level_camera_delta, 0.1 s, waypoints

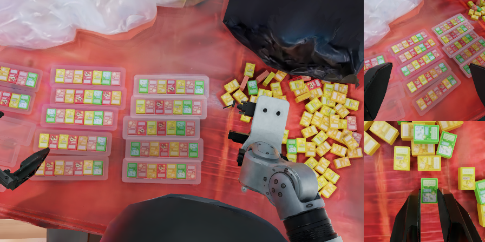R 134 778 145, 14 88 45, 96 -2 -26, 15. L -225 618 119, 52 59 62, 79 -5 -61, 82. Camera 799, 0 98 22, 100 0 0

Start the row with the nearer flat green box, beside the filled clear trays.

R473484487501501500485
